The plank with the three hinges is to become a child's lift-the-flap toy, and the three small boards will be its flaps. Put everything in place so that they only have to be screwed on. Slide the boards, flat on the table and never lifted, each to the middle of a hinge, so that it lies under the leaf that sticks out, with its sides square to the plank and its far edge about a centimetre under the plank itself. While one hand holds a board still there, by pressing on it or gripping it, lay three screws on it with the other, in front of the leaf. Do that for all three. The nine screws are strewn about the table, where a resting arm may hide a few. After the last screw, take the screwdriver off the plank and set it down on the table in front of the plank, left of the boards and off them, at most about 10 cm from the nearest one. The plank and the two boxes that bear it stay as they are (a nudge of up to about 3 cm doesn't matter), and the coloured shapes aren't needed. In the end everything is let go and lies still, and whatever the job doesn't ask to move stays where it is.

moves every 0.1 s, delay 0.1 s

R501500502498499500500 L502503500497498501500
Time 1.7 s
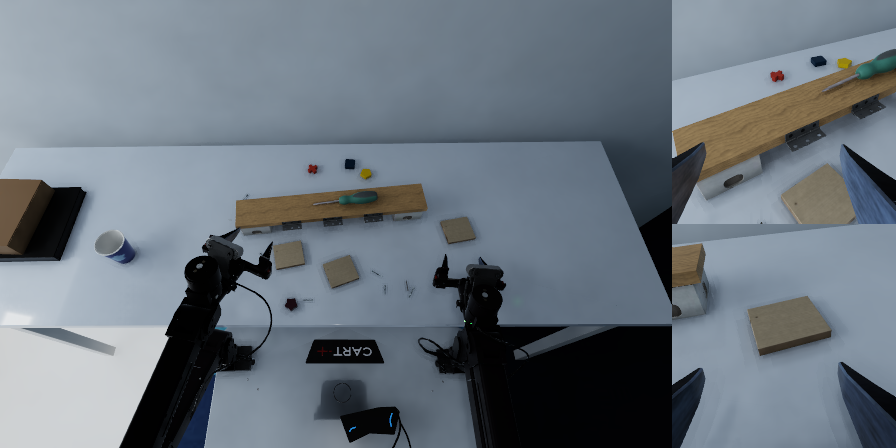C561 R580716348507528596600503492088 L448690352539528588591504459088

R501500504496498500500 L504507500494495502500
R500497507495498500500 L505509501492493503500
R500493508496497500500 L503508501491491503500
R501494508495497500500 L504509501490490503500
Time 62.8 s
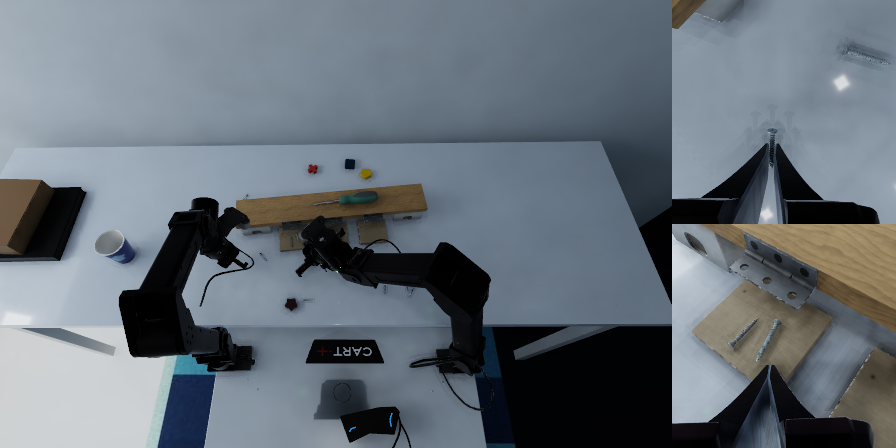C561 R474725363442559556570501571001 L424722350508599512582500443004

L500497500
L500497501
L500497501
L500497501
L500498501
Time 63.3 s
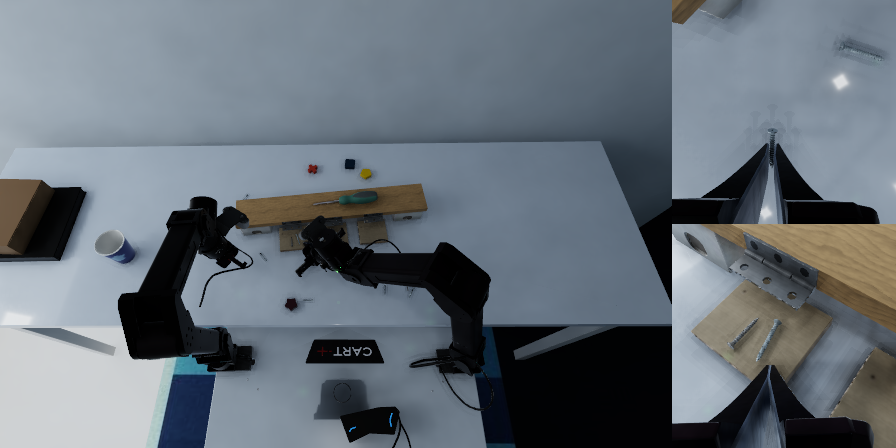C561 R474725363442559556570501571001 L424722350509599511582499443004

hold
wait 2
L508499503500495499500
L516499506499491498500
L526499509498485496500
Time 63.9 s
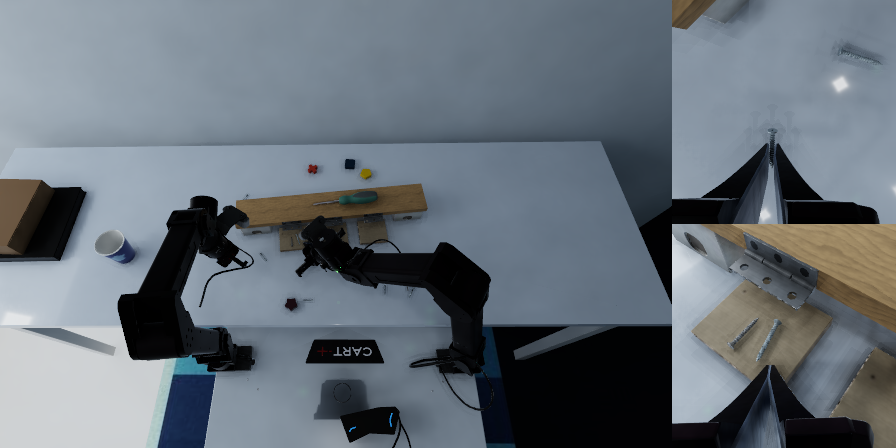C561 R474725363442559556570501571001 L427721351509599512584499446004

L531500511497481495500
L534499512498479495500
L533499512498478495500
L533499512498477494500
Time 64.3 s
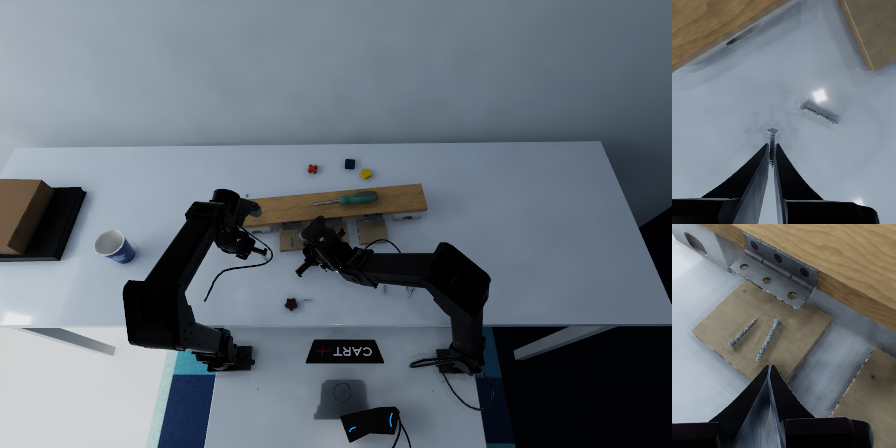C561 R474725363442559556570501571001 L439721355512599511594493466004

L533500512498477494500
L534499512499478494500
L532499512499479495500
L520500509500485497500
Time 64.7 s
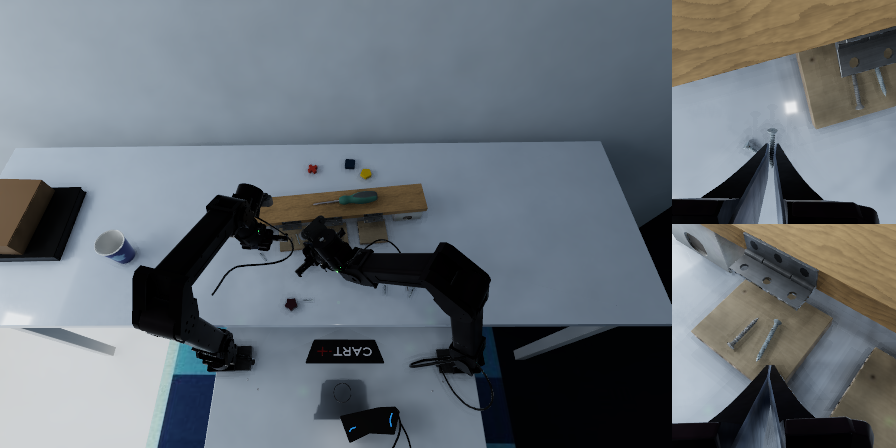C561 R474725363442559556570501571001 L452720359516598513598486490004

L517501507500487497500
L516500507500488498500
L517500508500489498500
L509500506501492499500
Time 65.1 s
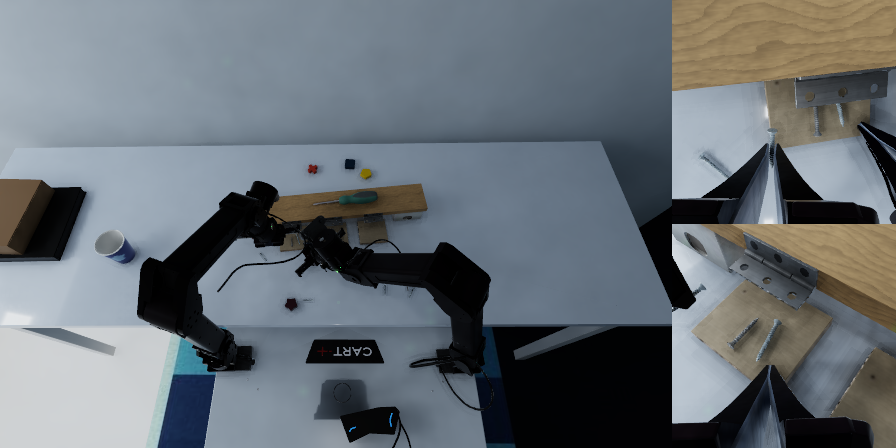C561 R474725363442559556570501571001 L458720362518597515598482504004

L505504505501494500500
L504507505501495500500
L505509505501495500500
L503507504500496501500
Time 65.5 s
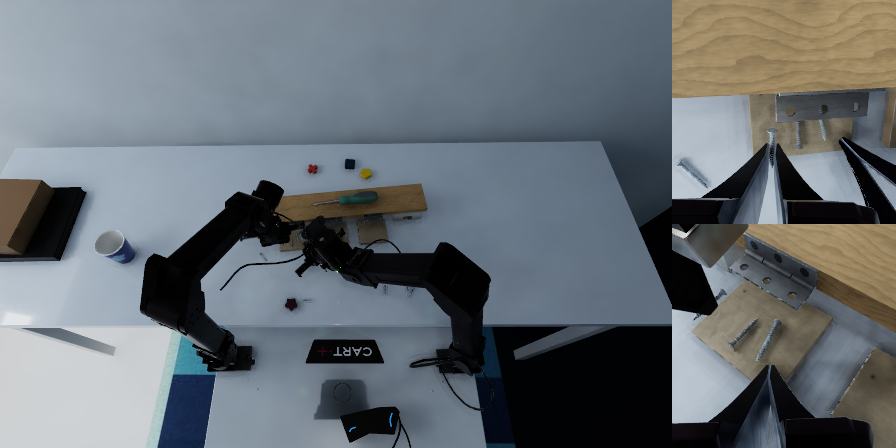C561 R474725363442559556570501571001 L461721363518597516598480509004

L501507503
L499508503
L499509504
L498508502
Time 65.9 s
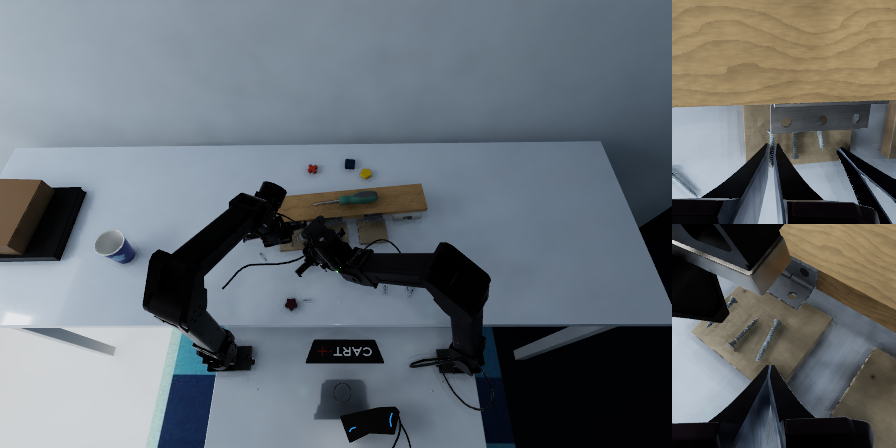C561 R474725363442559556570501571001 L461724364518597516597480511004

L498505502
L498503501
L498503501
L499503501
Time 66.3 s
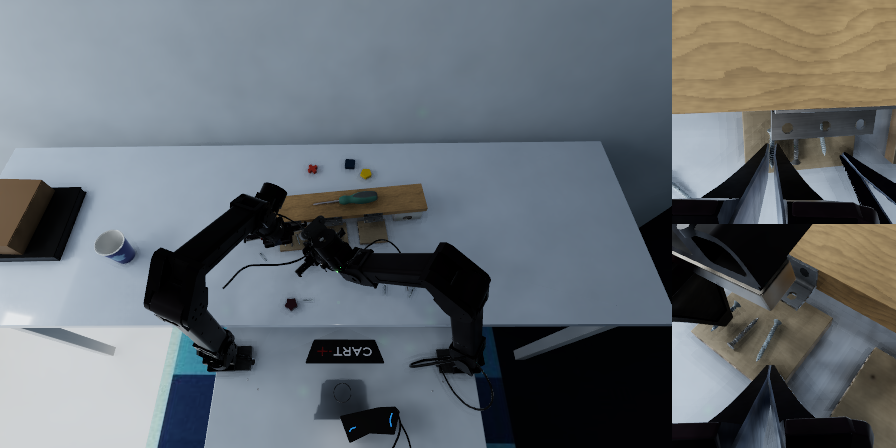C561 R474725363442559556570501571001 L461724364518597516597480511004

L499502501
L499501501
hold
hold
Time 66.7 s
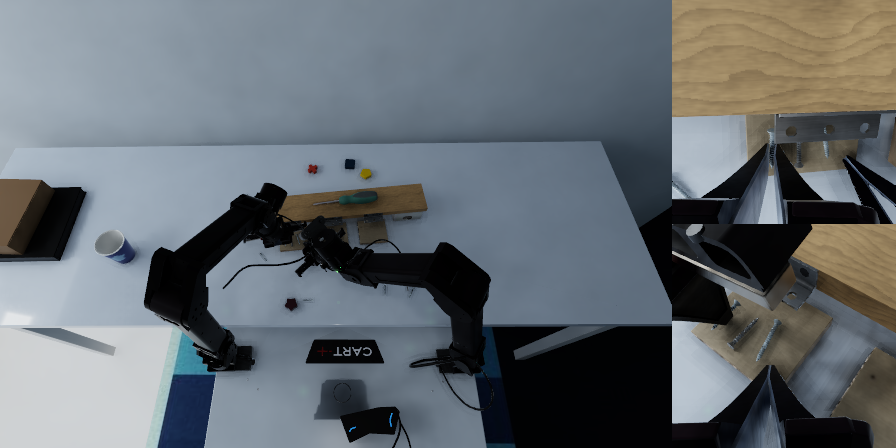C561 R474725363442559556570501571001 L461725364517597517598481511004

hold
L500501500500500500509
L500501500500500500509
L500500500500500500506
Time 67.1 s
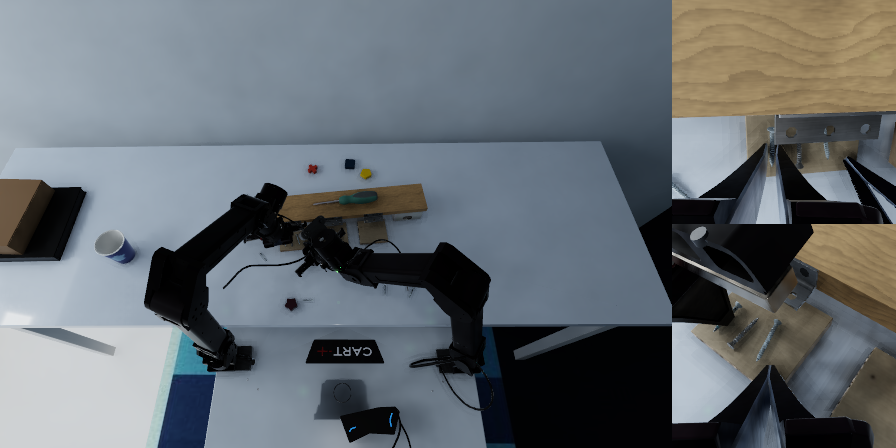C561 R474725363442559556570501571001 L461725364517597517598481511011

hold
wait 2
L499491498
L499483496
L494483493500493502500
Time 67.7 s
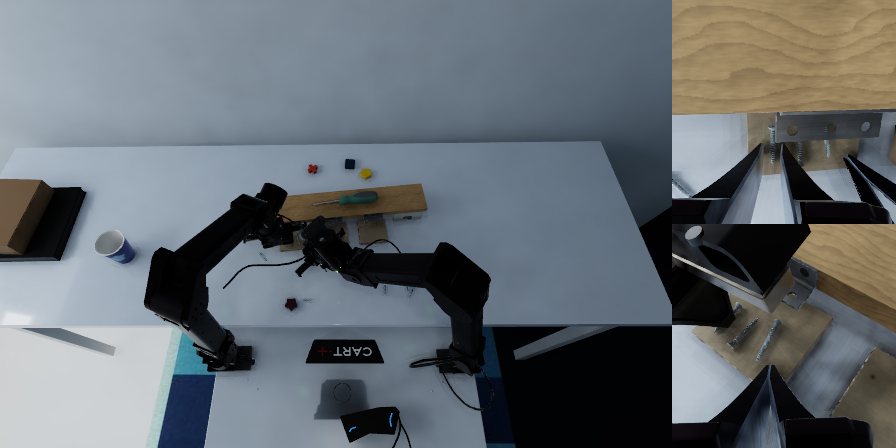C561 R474725363442559556570501571001 L461723364517597516598481511012

L490489490500487504500
L485496488498482506500
L482500487498480507500
R499497501 L481502486497479508500
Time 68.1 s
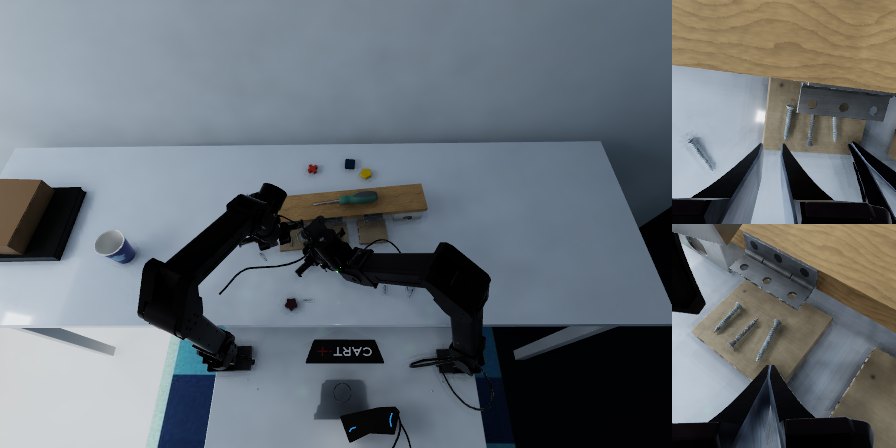C561 R474725363442559556570501571001 L457720360507598518595488529012

R497493502 L481502486497479507500
R498485502 L481502487497479507511
R498477502 L481501487497479507511
R504474502 L484501488497482506506
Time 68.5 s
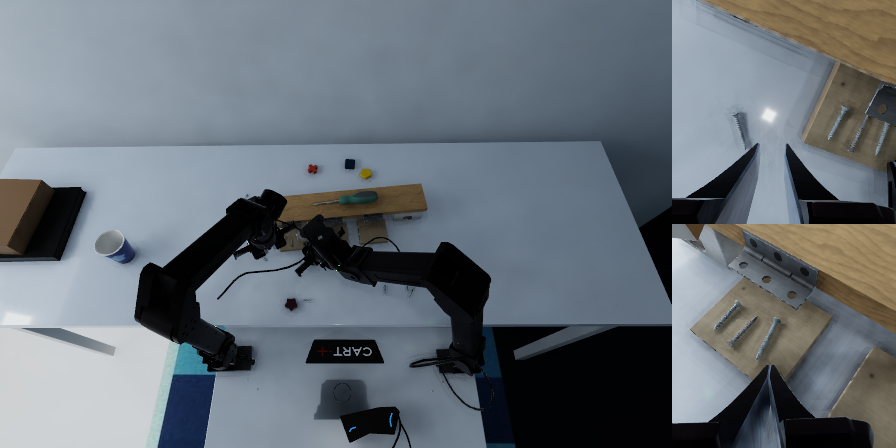C561 R475725362445563554570500571001 L451721356494599515585497552022

R508470504504500504500 L486501490497485505500
R517471507505500506500 L491500494498491503500
R525474508506500507500 L495500496499496502500
R517477507506499507500 L497500498
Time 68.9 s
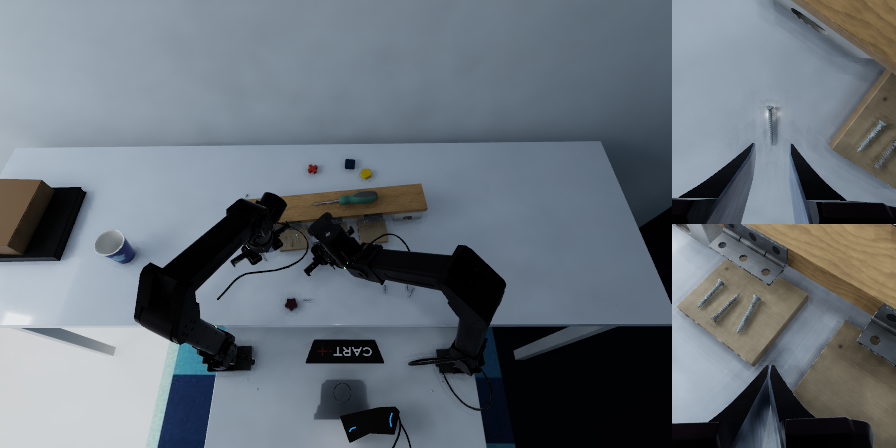C561 R485724361447567553571501571001 L448721353489599512578501563022

R516476509507499508500 L497500499
R519474508507498508500 L497500499
R518475509507499508500 L498499499
R515475510508499507500 L498500499
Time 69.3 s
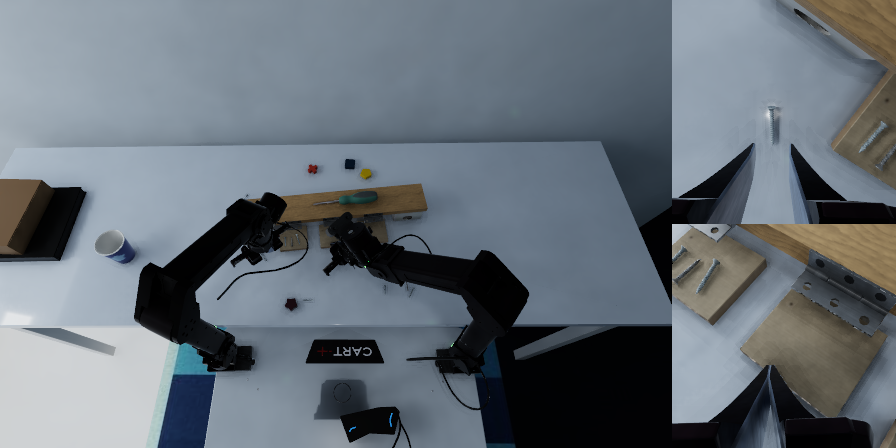C561 R497723362447567553572501570001 L448721353489599511578502563022

R511477508508498507500 L499500499
R510476509508498507500
R502475509508499507500
R499477509508499507500
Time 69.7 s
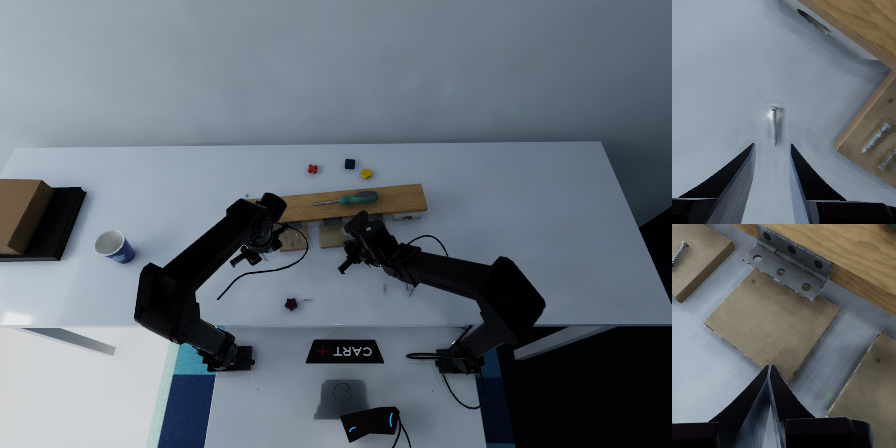C561 R504723362447566553572502570001 L447721353488599511578502563022

R499479509508499506500
R500480510508499506500
R498478510508499507500
R494480510508498507500
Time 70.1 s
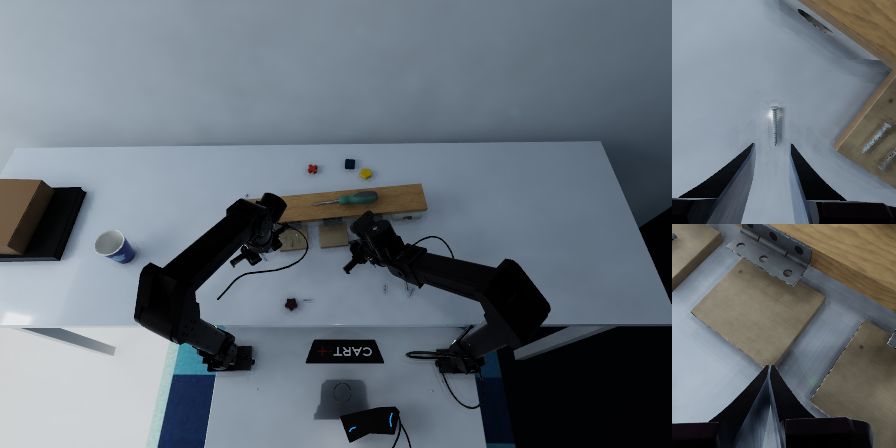C561 R507724362447567553572502570001 L447721353488599511578502563022

R491482511508499506500
R490484511508499506500
R490485510508499506500
R490483510508499506500
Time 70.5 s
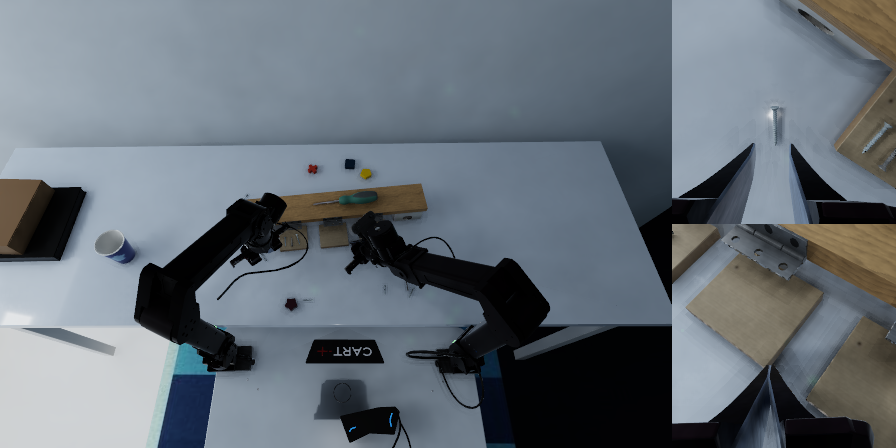C561 R507726362446566552571503570001 L447721353488599511578502563022

R490480511508499506500
R490479510508499506500
R490478510508499506500
R491478510508499506500
R491479510508499506500
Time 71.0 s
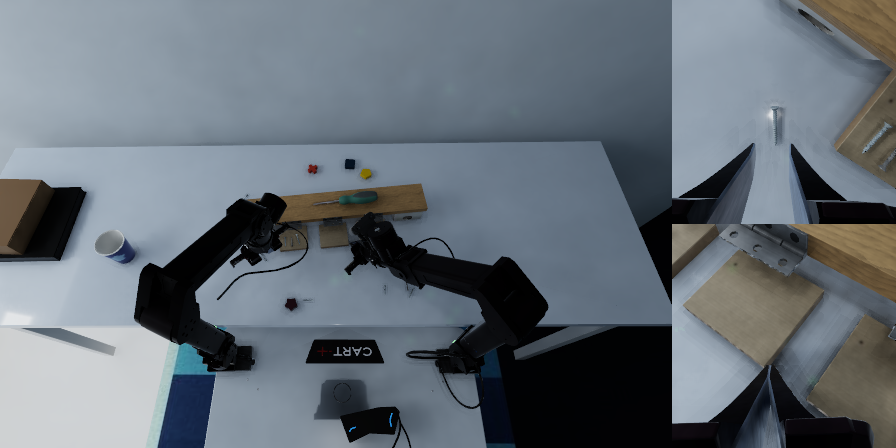C561 R506726363446565553571502570001 L447721353488599511578502563022

R492482508507499505500
R495486506505500503500
R497492503
R499497501
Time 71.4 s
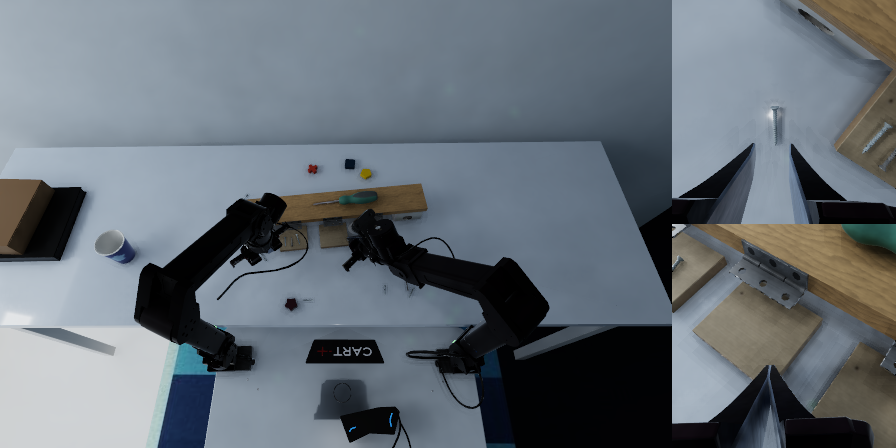C561 R504721365443560556571501571001 L447721353488599511578502563022

hold
hold
hold
hold
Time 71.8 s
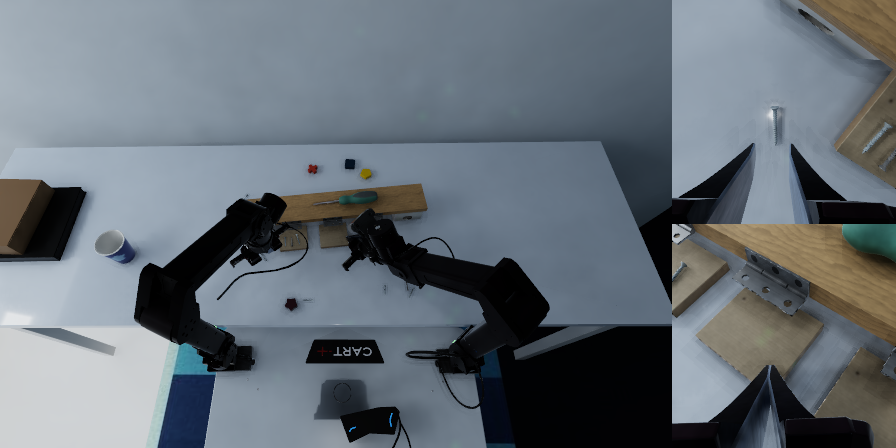C561 R504721365443559556571501571001 L447721353488599511578502563022

R499505500 L499505501
R498509500 L498511503
R497512499 L499514504
R498512499 L499515505
R499510500 L500513504
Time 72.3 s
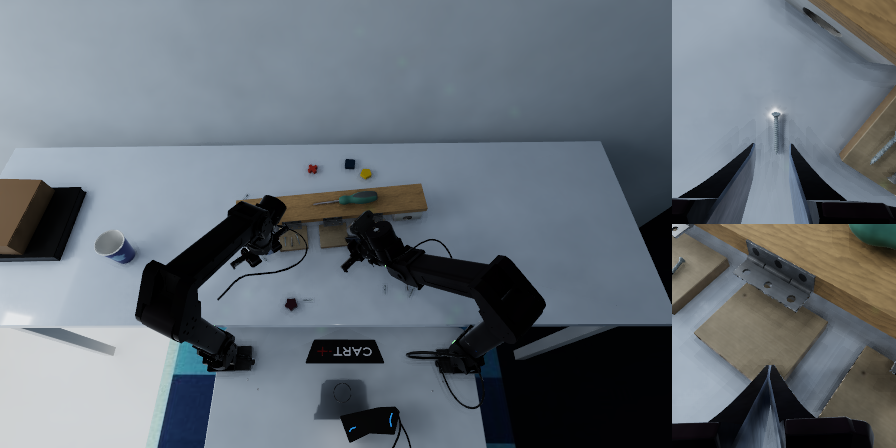C561 R503724365442559556570501571001 L447725353488599511577502564022

R500509500 L501511503
R500507500 L501508503
R500506500 L501506502
R500505499 L501503502
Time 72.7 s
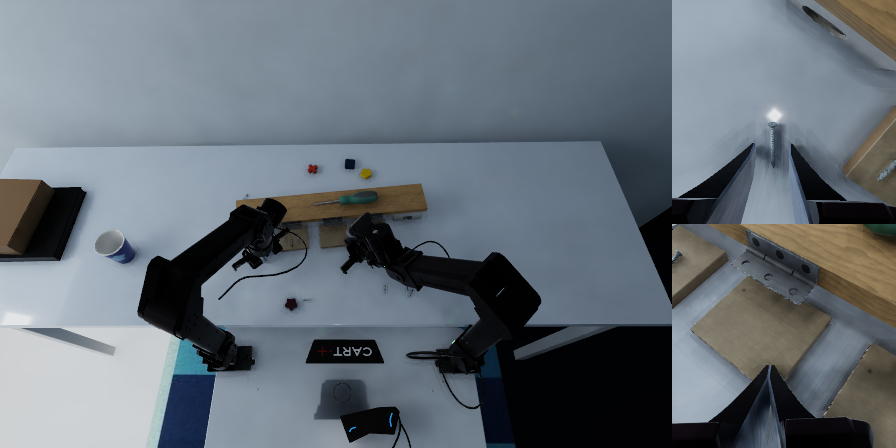C561 R503725365442559557570500571001 L447728354488599511577502564022

R501505499 L500502501
R501505499 L500501501500501500484
R501505499 L500501501500501500484
R501505499 L500501501499501500492
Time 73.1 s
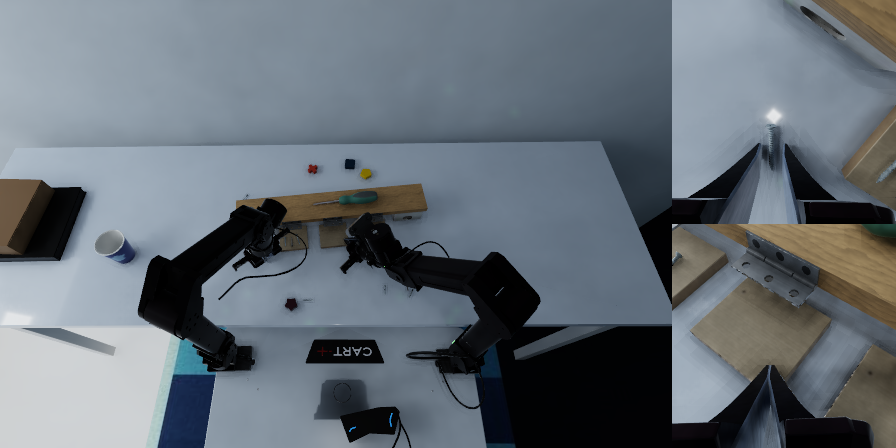C561 R503725365442558557570500571001 L447728354488599511577502563004

R501505498
R502504498
R502504498
R502504498 L501496500
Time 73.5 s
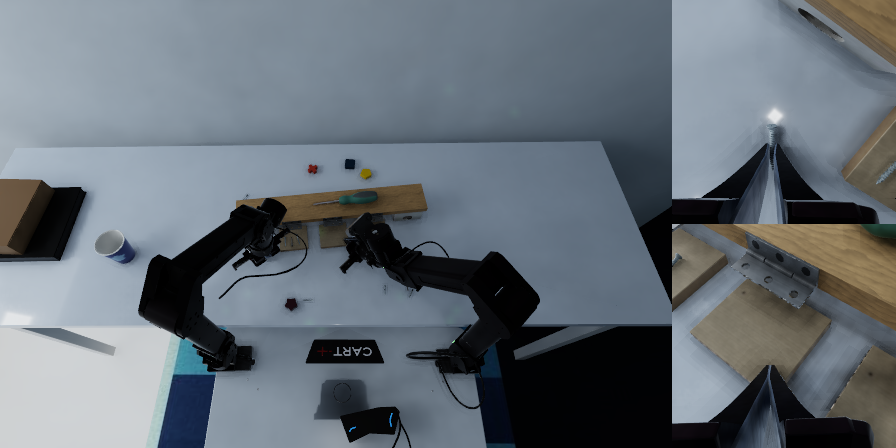C561 R503725365442558557570500571001 L446728354488599511578502563004

R502504499 L501492500
R502504499 L501489499
R501504499 L501488498
R501503498 L502488498
